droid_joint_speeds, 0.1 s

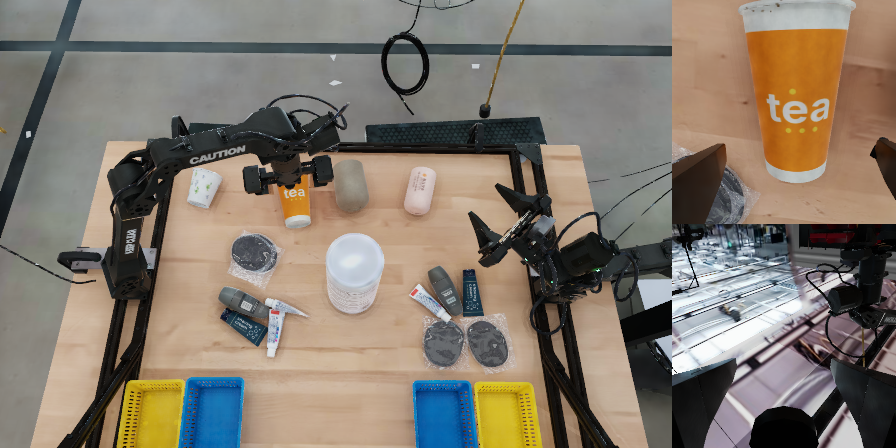R joints 10 0 -3 22 52 -12, 108 -272 227, 68 70 21, -72 69 5, 80. L joints 28 116 101 -73 -7 -72, 195 111 119, 11 1 -99, 17 -99 1, 79. Camera -290 5 1026, 40 1 -92, 1 -100 0

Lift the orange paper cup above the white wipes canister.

[0.00, 0.00, 0.00, 0.00, 0.00, 0.00, 0.00, 0.02, 0.02, -0.26, 0.28, 0.00, 0.03, 0.01]
